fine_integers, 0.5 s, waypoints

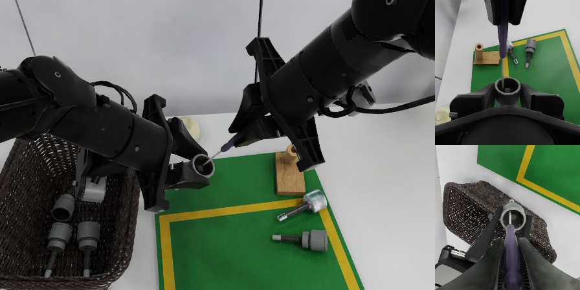R 362 -90 238, 30 49 -82, -86 -24 -45, 10. L 383 -34 163, 18 -67 -72, -96 5 -28, 32. Camera 5 -9 583, 70 -10 -71, -14 -99 0
36169,-8970,23846,-20858,14327,494,1040,38347,-3352,16255,17136,-20144,9648,3247

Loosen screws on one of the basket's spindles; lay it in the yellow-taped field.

36272,-8598,23386,-20853,14277,557,0,38238,-3413,16243,17149,-20081,9670,0
